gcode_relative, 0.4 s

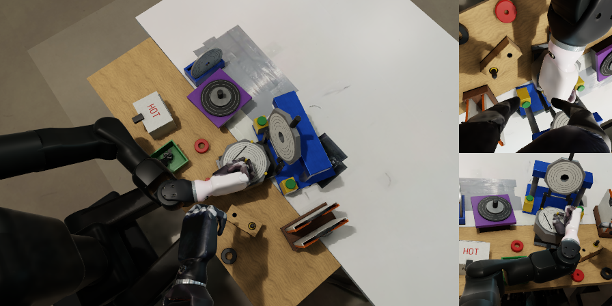R 386 -117 226, 40 23 -89, 19 93 32, 32, tips -19 82 182, -20 131 191, -27 87 128, -44 92 126, -64 97 121. L 541 -25 104, 80 55 -26, 57 -82 0, 6, tips -2 110 161, -3 144 167, 13 111 115, 30 104 112, 46 110 111. Camera 399 -187 917, 13 24 -96, 85 -52 -1

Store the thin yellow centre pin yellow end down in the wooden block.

T1 G91 G1 X0.0 Y0.0 Z0.0 A0.0 B0.0 C0.0 S38.4
T2 G91 G1 X-0.3 Y-0.5 Z11.6 A0.0 B0.0 C0.0 S0.0
